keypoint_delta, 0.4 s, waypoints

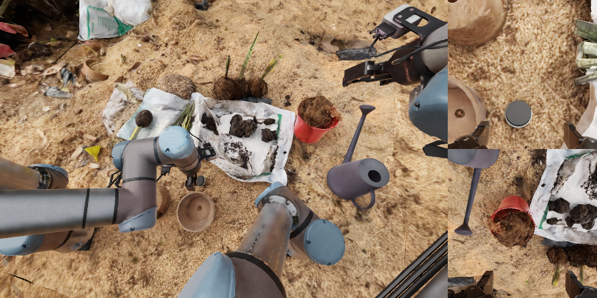R 341 351 325, 1 88 48, -100 1 0, 88. L -118 688 179, 1 100 0, 5 0 100, 88. Camera 788, -1 93 38, 100 1 0

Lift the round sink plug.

L507510487503500498495498499
